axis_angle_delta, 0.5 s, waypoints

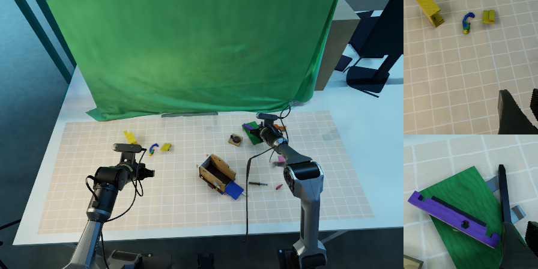R 555 -259 39, 60 -11 -79, -18 -98 1, 16. L 276 257 252, 54 -7 -84, -14 -99 0, 23. Camera -112 33 1027, 56 0 -83, -2 -100 -2

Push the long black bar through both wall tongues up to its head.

right position: 1.4 0.2 1.7; rotation: 0.34 -0.94 0.05 4.4; gripper: 1.6
left position: 0.0 0.0 0.0; rotation: 0.64 -0.09 -0.76 0.1; gripper: 2.4
